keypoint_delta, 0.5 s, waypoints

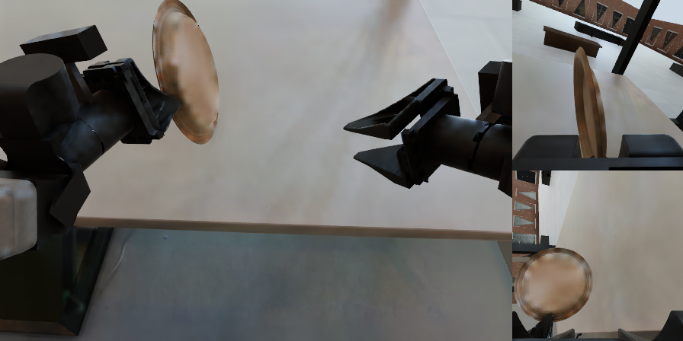R 141 360 336, -54 44 72, 41 88 -23, 48. L -115 351 395, 40 14 91, 88 -35 -33, 8. Camera 533, 1 78 62, 100 -1 0

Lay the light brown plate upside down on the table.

R458534526506429511450450507 L507508501494492504524508489
